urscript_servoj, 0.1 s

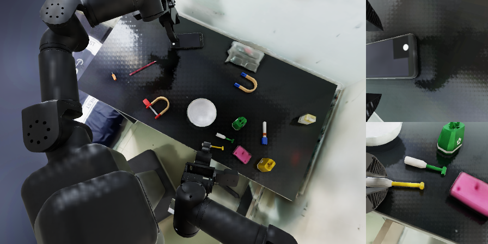R joints -109 -18 119 -145 139 -69 5, 347 28 20, 49 37 -79, -46 -66 -59, 16. L joints -102 72 -101 -76 -135 -54 52, 497 539 50, 29 -18 -94, 52 86 0, 89. Camera 228 19 808, 11 19 -98, 87 -49 0
servoj([-1.9087, -0.3088, 2.0776, -2.5315, 2.4335, -1.2024, 0.0881]) # right
rq_move(213) # right
servoj([-1.7769, 1.2631, -1.7625, -1.3276, -2.3628, -0.9348, 0.9129]) # left
rq_move(15) # left

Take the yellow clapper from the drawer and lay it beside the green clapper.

servoj([-1.9096, -0.3098, 2.0777, -2.5327, 2.4335, -1.2015, 0.0879]) # right
rq_move(178) # right
rq_move(12) # left
